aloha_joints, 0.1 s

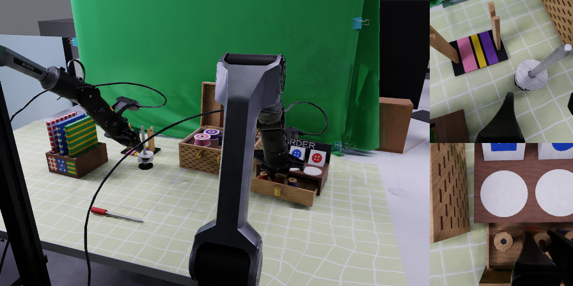R joints 3 112 -70 -10 27 20, 452 -299 45, 43 -7 -90, -16 -99 0, 21. L joints -22 105 -65 3 20 -3, 421 131 89, 53 -20 -82, -37 -93 -1, 65. Camera -370 -413 490, 87 31 -39, 34 -94 0
[-0.389, 1.829, -1.130, 0.057, 0.350, -0.047, 0.65, 0.055, 1.959, -1.217, -0.177, 0.465, 0.344, 0.21]

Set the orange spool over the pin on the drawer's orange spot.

[-0.389, 1.829, -1.130, 0.057, 0.350, -0.047, 0.66, 0.055, 1.962, -1.216, -0.177, 0.464, 0.346, 0.34]
